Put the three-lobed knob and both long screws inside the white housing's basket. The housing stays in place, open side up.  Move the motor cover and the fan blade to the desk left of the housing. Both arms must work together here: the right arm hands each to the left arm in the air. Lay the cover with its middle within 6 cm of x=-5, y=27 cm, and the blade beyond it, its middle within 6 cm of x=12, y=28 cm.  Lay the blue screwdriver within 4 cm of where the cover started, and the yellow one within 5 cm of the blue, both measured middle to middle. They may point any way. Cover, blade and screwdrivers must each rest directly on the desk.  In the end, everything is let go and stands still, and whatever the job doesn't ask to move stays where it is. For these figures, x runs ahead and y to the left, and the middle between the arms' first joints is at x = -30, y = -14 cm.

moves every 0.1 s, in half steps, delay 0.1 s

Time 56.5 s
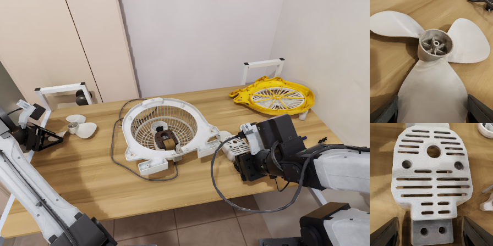C542 R541633350476576560594501535060 L395632380560562550576475440062

R504514496
R504514496
R504512496
R504512496
R506512496
R506512496
R506512496
R506512496
R506512496
R504510496
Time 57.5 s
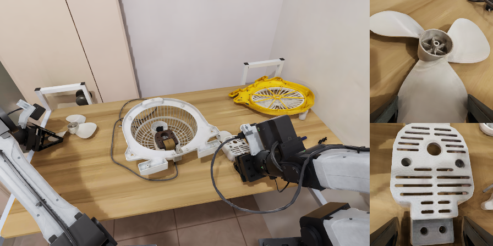C542 R541634350477577560594501535060 L395632380560562550576475440062

R504506498
hold
hold
R500502500500500500494 L500500498498502500516
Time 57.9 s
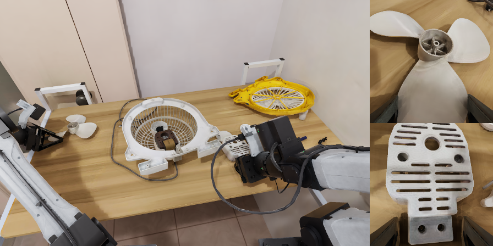C542 R541635350478577559594500535060 L395632380560562550576475440062

R500502500500500500494 L500500498498502500516
R500502500500500498488 L498500502500500502510
R500502500500500498488
R500502500500500500488
